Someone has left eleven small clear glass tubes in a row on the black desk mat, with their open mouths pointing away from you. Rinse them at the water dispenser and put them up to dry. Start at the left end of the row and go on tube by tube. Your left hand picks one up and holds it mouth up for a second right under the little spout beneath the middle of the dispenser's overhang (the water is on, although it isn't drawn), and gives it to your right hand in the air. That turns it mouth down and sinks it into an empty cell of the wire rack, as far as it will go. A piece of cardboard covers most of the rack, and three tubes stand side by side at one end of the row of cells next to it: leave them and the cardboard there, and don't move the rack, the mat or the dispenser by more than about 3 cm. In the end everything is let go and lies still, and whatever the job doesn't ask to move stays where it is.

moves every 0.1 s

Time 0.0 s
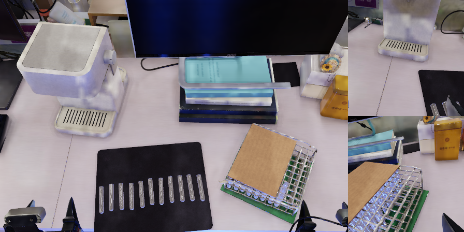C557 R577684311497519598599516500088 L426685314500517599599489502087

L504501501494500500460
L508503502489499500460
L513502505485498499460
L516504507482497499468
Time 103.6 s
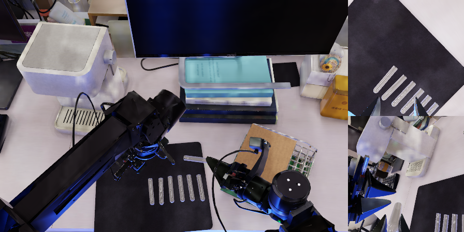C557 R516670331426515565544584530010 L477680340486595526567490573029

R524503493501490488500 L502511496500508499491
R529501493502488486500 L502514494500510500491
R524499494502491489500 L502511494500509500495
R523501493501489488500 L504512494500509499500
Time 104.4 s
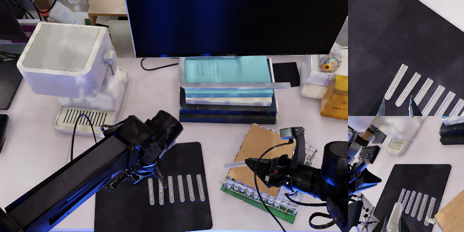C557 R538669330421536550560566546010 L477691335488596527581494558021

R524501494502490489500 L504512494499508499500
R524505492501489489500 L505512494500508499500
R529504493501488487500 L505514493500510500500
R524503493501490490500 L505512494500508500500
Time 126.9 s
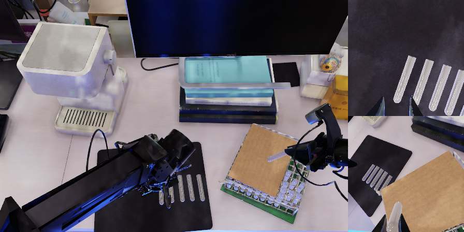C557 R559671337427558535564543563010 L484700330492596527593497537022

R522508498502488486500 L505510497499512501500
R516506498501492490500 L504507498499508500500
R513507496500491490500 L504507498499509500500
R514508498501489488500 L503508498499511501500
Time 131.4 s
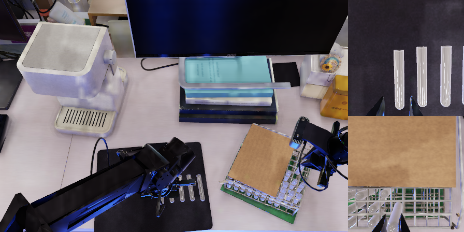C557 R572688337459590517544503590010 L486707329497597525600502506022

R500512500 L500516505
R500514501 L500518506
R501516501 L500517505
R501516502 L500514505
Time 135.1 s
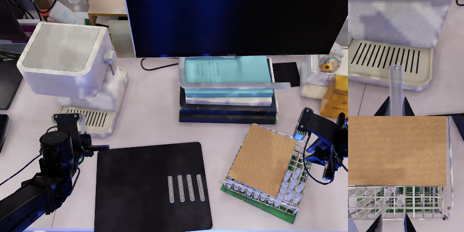C557 R572679337459590517543503590019 L434693364502550586600497500010

L488483529518505500500
L489485524516503500500
L493482523518504500500
L495481526521505500500
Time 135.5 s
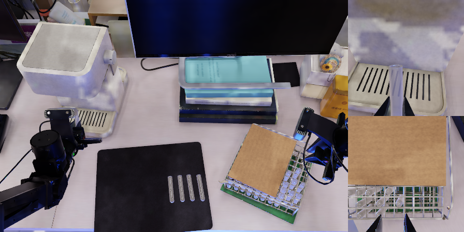C557 R572679337459590517543503590019 L429693373503536593600497498010

L497483519516504500500
L500480518518504500500
L501479520520504500500
L501482516517504500500
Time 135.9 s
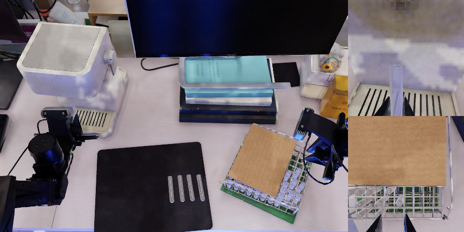C557 R572679337459590517543503590019 L426692379505520598600497496010

L503479514518504500500
L504480514518504500500
L504483512517503500500
L504482510517503500500
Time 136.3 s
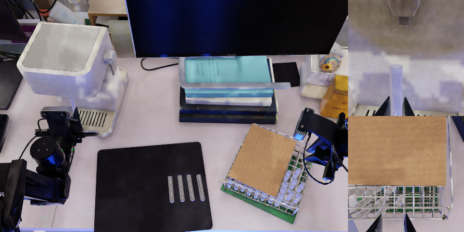C557 R572679337459590517543503590019 L425691383506504600600498494010

L505482509516503500500
L505483508515504500500
L506483507514504500500
L506484506513503500500
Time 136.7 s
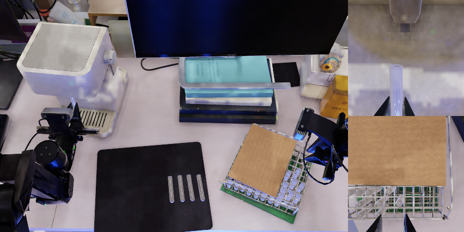C557 R572679337459590517543503590019 L425690386507491599600498492010

L506485504509503501500
L506486502506503501500
L506487501504502500500
L505488500504502500500
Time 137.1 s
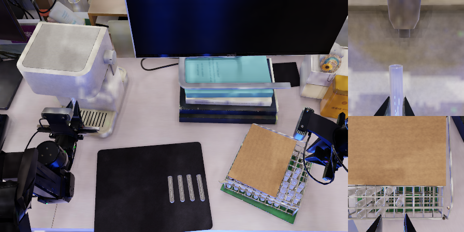C557 R572679337459590517543503590019 L426690387508487599600499492010

L505489500504502500500
L506489500504502500500
L505491501503502500500
L503494500
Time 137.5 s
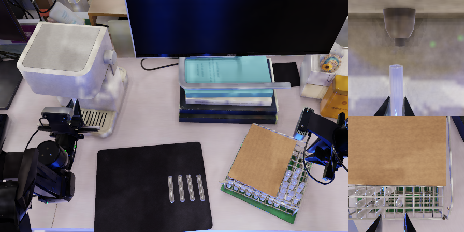C557 R572679337459590517543503590019 L426688387509485598600499491010

L502496500
L501497500
L500498500
hold
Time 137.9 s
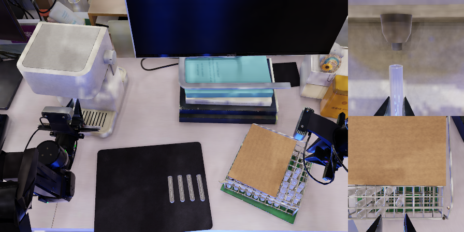C557 R572679337459590517543503590019 L427687387510484598599499490010

hold
hold
hold
R496497499500503504512 L500500495498499499500
R493494498499506508512 L499500490496497498500
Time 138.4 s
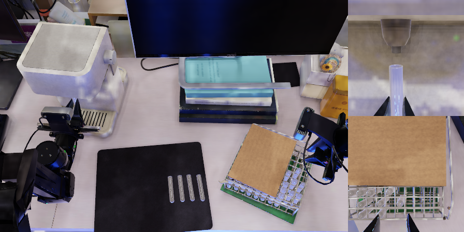C557 R571678337458589518545503589026 L427686386509485598599498490010

R484492497497509514508 L501502482491495495500
R478491496496512517500 L502505476487492492500
R471491495496512517500 L509503472485491491500
R467491496496512517500 L513502470484491491500
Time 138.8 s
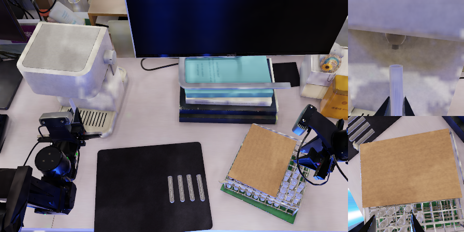C557 R564675335445580521555516582031 L430684376500498600599489499010

R474494498497509513500 L510504477487493493500
R474495498497509513500 L513505480487493493500
R470495497497510514500 L519505477484491492500
R473495498498508512500 L518503481487493494500
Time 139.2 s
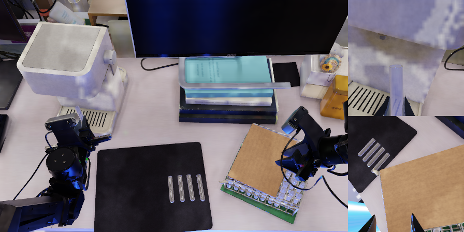C557 R553673333435572525560528575031 L437681368493512599598480509010

R473495500498509513500 L517505482486492494500
R470496499497510515500 L521505480484491493500
R474496499498508513500 L519502484487493494500
R474495501498509513500 L518504485486492495500
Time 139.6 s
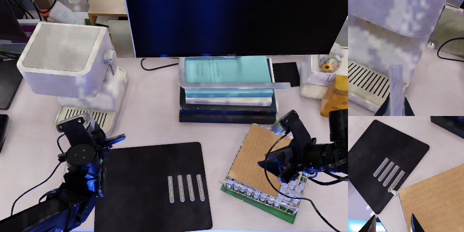C557 R544672331428563531563539568031 L445679361487527595595474520010

R470496500497510514500 L522503483484490494500
R474495501498508512500 L520501485487493495500
R474495502498509513500 L518503484487492495500
R470496501497511515500 L523503482485490494500
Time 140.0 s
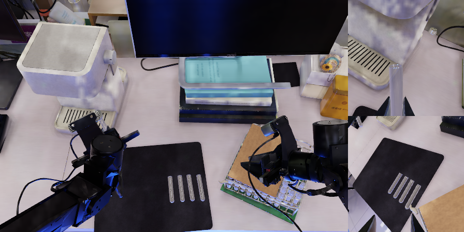C557 R533672330423553536563551559031 L455677357483542589590470532010

R475497502498509512500 L520501485488492495500
R476495505499510512500 L518505484486491496500
R472497504498511513500 L522504482484490496500
R476496504499509512500 L519503484487492496500
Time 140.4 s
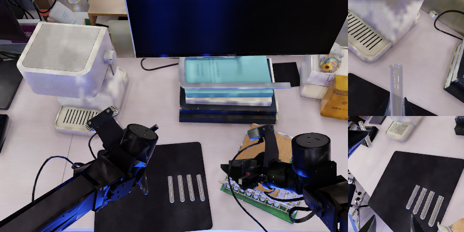C557 R523672329420543542560562551031 L467674352481557580584468543010

R474495506499511513500 L514505484486491496500
R468495505498513516500 L517504484484490495500
R462496505498514518500 L520503482482490493500
R463496508497515519500 L516506482481489493500
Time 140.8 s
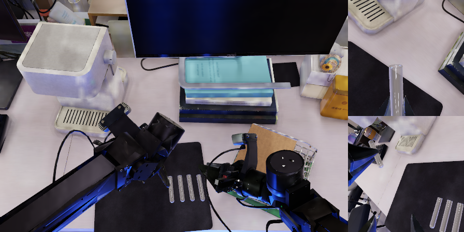C557 R510673329420531551554574540031 L475673348480572566575468558010

R479495508499511513500 L505507487486492497500
R484494508499511514500 L503507487486493497500
R480496508499513516500 L507505488484492495500
R485498505499510512500 L504505490488494497500
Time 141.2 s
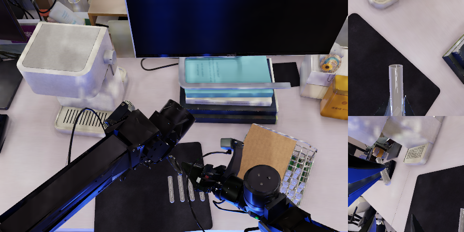C557 R501674330423521560547583532031 L480673345481583552567472569010

R489495507499511514500 L501507489487493497500
R488495508499512516500 L502505490485492496500
R490497505499509512500 L501505491488494498500
R493494506499510514500 L499506489488495498500
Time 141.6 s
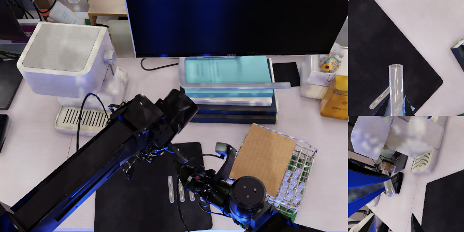C557 R497674332428512568538589525031 L482673343484591539559477578010

R493495506499511516500 L500505491488495498500
R494496505499509513500 L499504492491496499500
R497495505499510513500 L498505492493497501500
R497495505499511514500 L498504493494498501500
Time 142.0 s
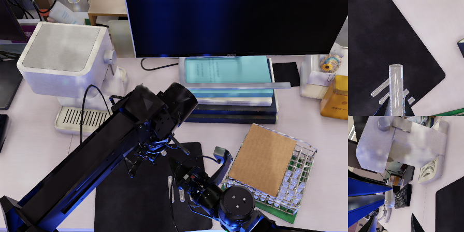C557 R494675333435504575527594518031 L483673342487594531554480582010

R497495504499510513500 L498505494495499502500
R498494505499509514500 L496505495496499502500
R497495506499510515500 L496504496497500503500
R498496505499508512500 L495504496497500503500
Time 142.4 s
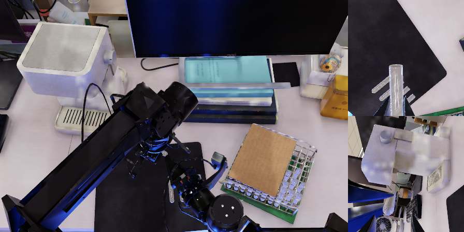C557 R492675335442498582516598514031 L484674341488595529553482583010

R499495504500506509500 L495504496497500503500
R501495503501504506500 L496503497498500503500
R502497501501503503500 L498502499
R502497501501502502500
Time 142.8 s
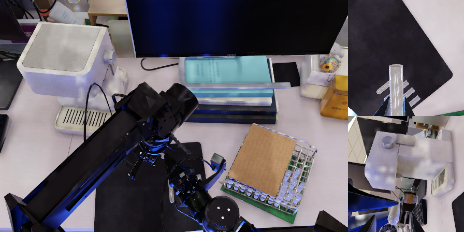C557 R492675335446495584512598513031 L483675340485595527553485583010

R502497500
R501497500
R501498500
hold
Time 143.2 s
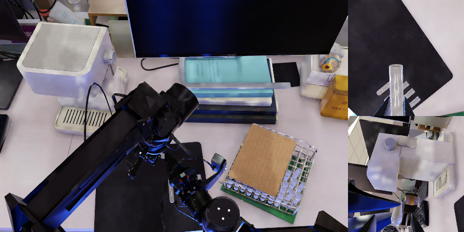C557 R492674336446494584511598514031 L482675340485595527553485583010

hold
hold
hold
R496501503
R492501505
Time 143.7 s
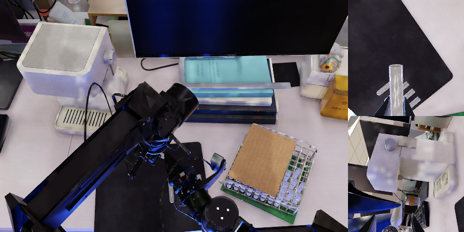C557 R491674336447493584510598514031 L482675341485595527553485583010

R491501506
R491502506
R493502505499500500491
R496502503499500500491
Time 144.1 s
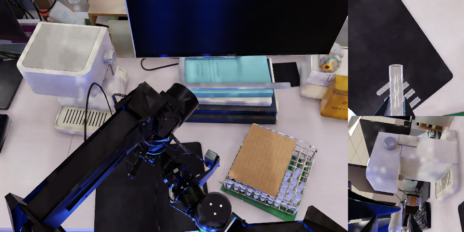C557 R488674338447493584509598514025 L482675341485595527553485583010

R498501501499500500479
R499502501499500499484
R499501500500500499493
hold
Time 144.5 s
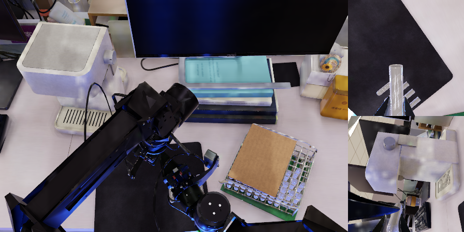C557 R488674338447493584509599514010 L482675341485595527553485583010

hold
hold
R500501500500500499504 L500500500500500499520
R500501500 L500500500500500499520
L501500499500500499512
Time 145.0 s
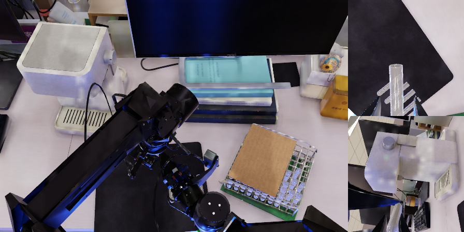C557 R488674338447494584510599514010 L482675341484595527553485583029

hold
hold
hold
hold
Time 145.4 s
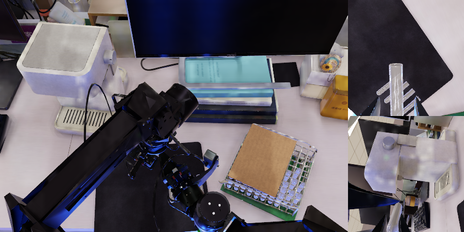C557 R488674338447494584510598514010 L482675340485595527553485583030

R502499499500499499500
R504499497501498497500
R512498494502494492500 L499499501
R519496492503491488500 L497499502500501501500
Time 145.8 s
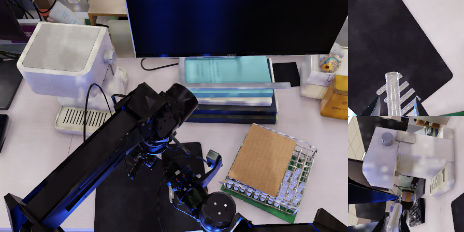C557 R491674336442497582516597515010 L482675340485595527553485583030

R527495492503489486500 L495500503500503501500
R532496491503489485500 L494501503500505501500
R525498493503491488500 L496501503500505501500
R525499494503491488500 L498504502499507501500
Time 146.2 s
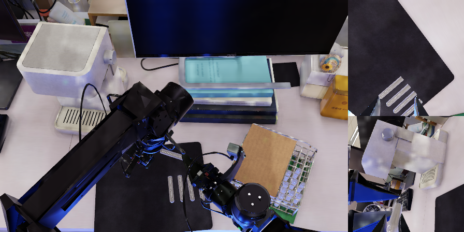C557 R502672334433504574530593522010 L481675341486595527557485581030

R530500494502489486500 L499508500499509502500
R526499496502492488500 L499507500499508501500
R525501495502491488500 L503510498500509501500
R531502495502489486500 L505514496500510501500
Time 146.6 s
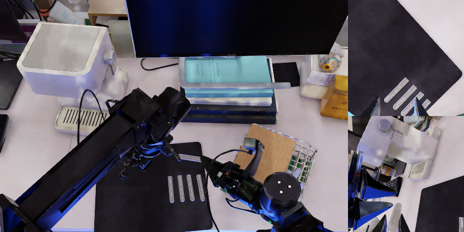C557 R514671333427513567541587528010 L480679340487595527565488575030

R527500497502491488500 L505512497499509501500
R525501496502490488500 L508512496499509501491
R530500497502489486500 L508514495500510502491
R526499498502491488500 L508513495500509502495
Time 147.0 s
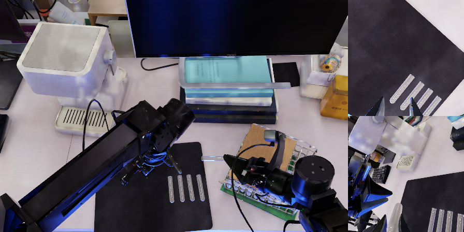C557 R526670333423523560551579535010 L483685338488596527573490568022

R526501497502490488500 L508511496500509501500
R531501497502488487500 L508513495500510501500
R526500498503491489500 L507511496500509501500
R525501496503490489500 L509512496500509501500
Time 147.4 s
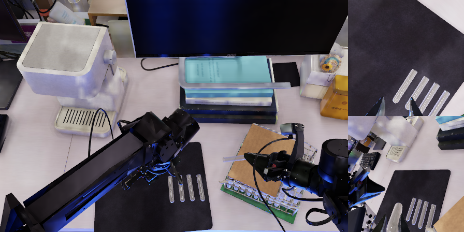C557 R536670333421533552558570543010 L485690336490596527580492560021

R531501497502488487500 L509514495500510501500
R527501498502490489500 L508512495499509501500
R526505495501489489500 L508511495499509501500
R530504497502488487500 L509514495500510502500
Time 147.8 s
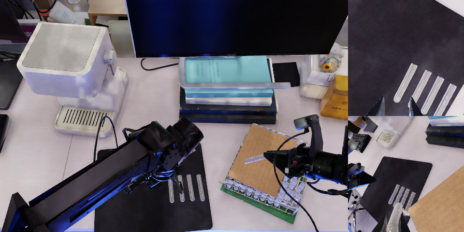C557 R548669334422545544563558552010 L488694333491596527586494551021

R526503497502490490500 L507513495499509502500
R525505495502489490500 L507512497500509502500
R530504497502488489500 L506513497499510502500
R525503497502491491500 L505512497499508502500
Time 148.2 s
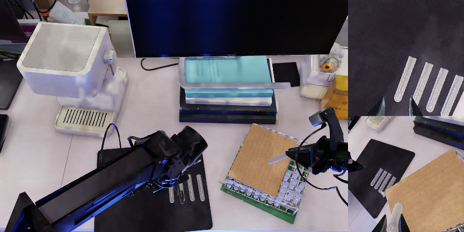C557 R560671335425555537564546561010 L490698332493596527591495541021

R523507496501490488500 L505511498499510502500
R525508498502488485500 L505512498499512502500
R518506497501492490500 L503510498499509502500
R514507496501491490500 L503509498499509502500
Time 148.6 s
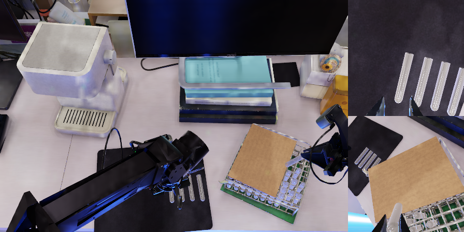C557 R568673335431566531563534570010 L491701331494596527595497531021

R515507498502490488500 L503509499498510502500
R511507498501493491500 L503508499499508502500
R509508497500492490500 L502508499499509502500
R509508498501491488490 L502508499499510502500
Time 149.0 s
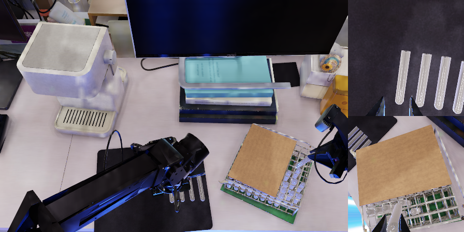C557 R573676336439575526560522577010 L492703330495596526598499521021

R507507497501493491504 L501506500499508502500
R505507497500492491500 L501505500499507502500
R504507498500492490500 L501506500499506501500
R503507497501492490500 L501506500499506501500
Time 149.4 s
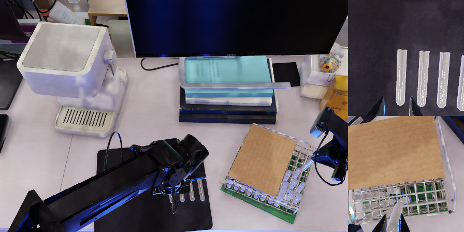C557 R575679336448583522553512584010 L492704330496596526599500513021

R502507497501492489500 L501506500499505501500
R502507498502492488500 L501505500499504501500
R501504498501494492500 L501505500499503501500
R501503498500497495500 L500504500
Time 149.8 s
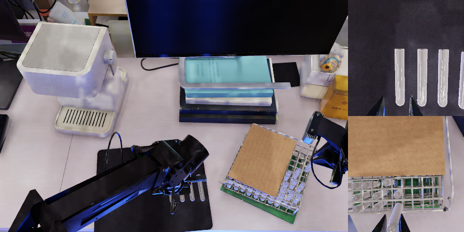C557 R576681336457588519546503589010 L492705330497597526600501509021

R500503497500498497500 L500503500
R499502497 L500503500
R499500497 L500503500
R499499497 L500503501
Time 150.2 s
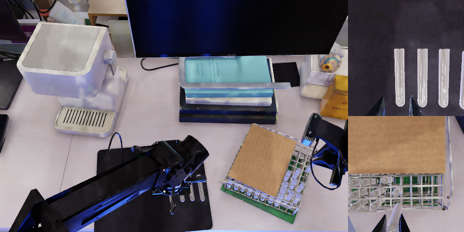C557 R576682336459589519545502589010 L492706330497597525600501509021

R499499497
R499499497
R499499498
R499500498
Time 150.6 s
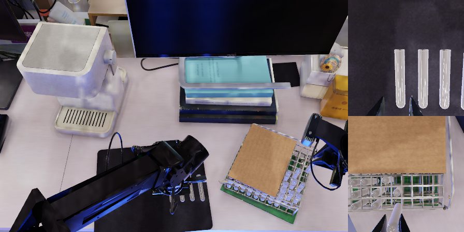C557 R576682335459589519545502589010 L492706330496597525600502508021

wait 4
R499500500
R499501500
R499504500
R499506501
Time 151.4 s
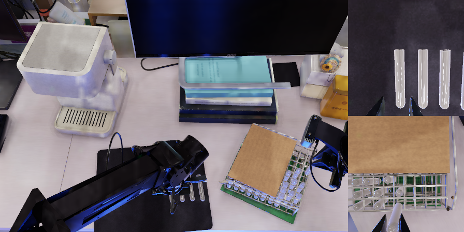C557 R576683334459589518545503589010 L492706330496597525600502508021

R500507502
R500508502
R500506502
R500506502
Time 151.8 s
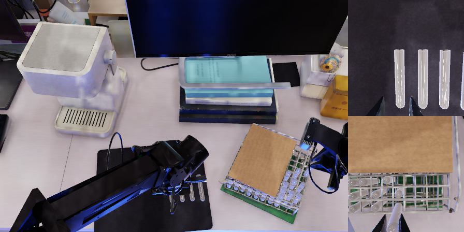C557 R576686335459589518545503589010 L492706330496597525600502508021

R500507502
R500506501
R500503502500500500490
R500501502500500500504
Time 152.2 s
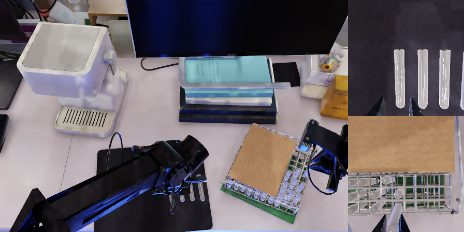C557 R576687334459589518545503589010 L492706330496597525600502508021

hold
hold
hold
hold
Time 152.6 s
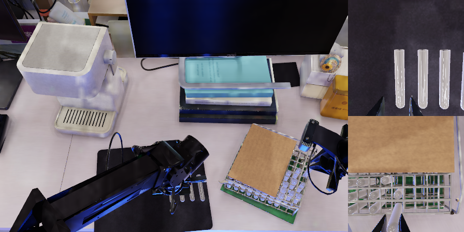C557 R576687335459589518545503589010 L492706330496597525600502508021

hold
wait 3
R500504500 L500505501
R500509500 L500511503
R500514499 L499517504
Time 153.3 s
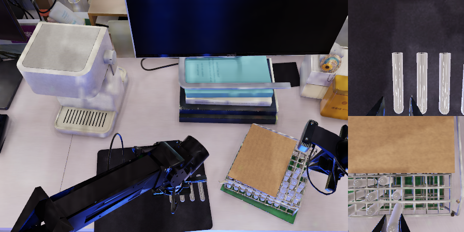C557 R576689335459589518545502589010 L493708331497597525600501509021

R500516500 L499521504
R500517500 L499518504
R500517500 L499515503
R500514500 L499510503
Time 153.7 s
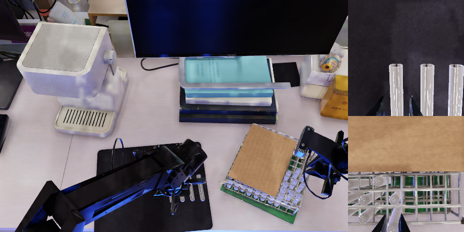C557 R576695335459589518545503589010 L492715332497597525600501509021

R500512500 L500507501
R500508500 L500504500
R500505500 L500504500
R500503499500500500514 L499504500500499500486
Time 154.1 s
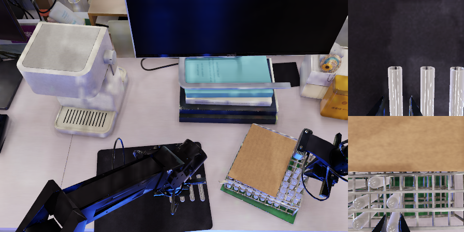C557 R576698335459589518545502589012 L493715333497597525600501508017

R500502499500500500508 L499504500500499500486
L497504499500499502495
L496504498
L496504498
